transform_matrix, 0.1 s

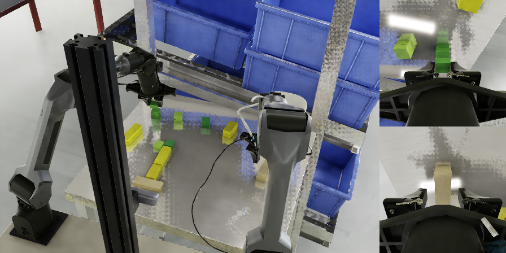R 360 -231 47, 11 -3 -99, 20 98 -1, 53. L 508 185 62, 36 4 -93, -14 99 -1, 26. Camera -555 -334 887, 74 27 -62, 34 -94 -1
right matrix: -0.972 0.204 0.113 0.360 0.202 0.979 -0.031 -0.231 -0.117 -0.007 -0.993 0.047; gripper: 0.053
left matrix: -0.922 -0.143 0.360 0.508 -0.137 0.990 0.041 0.185 -0.362 -0.011 -0.932 0.062; gripper: 0.026

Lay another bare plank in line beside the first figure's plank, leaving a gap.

right matrix: -0.969 0.207 0.137 0.365 0.204 0.978 -0.035 -0.231 -0.142 -0.006 -0.990 0.031; gripper: 0.054
left matrix: -0.923 0.090 0.373 0.487 0.090 0.996 -0.018 0.180 -0.374 0.017 -0.927 0.089; gripper: 0.015
